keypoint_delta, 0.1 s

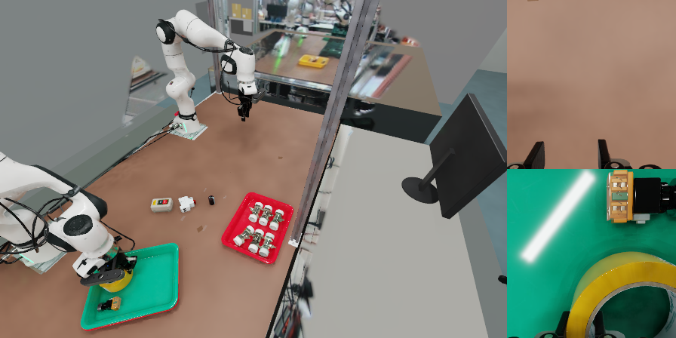R -495 912 334, 0 100 -1, -97 0 -23, 22. L -37 661 1089, -1 100 0, -43 0 -90, 46. Camera 968, 1 70 71, 100 -2 0

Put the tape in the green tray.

R508501497478500496521500506 L500500500498500496502500504
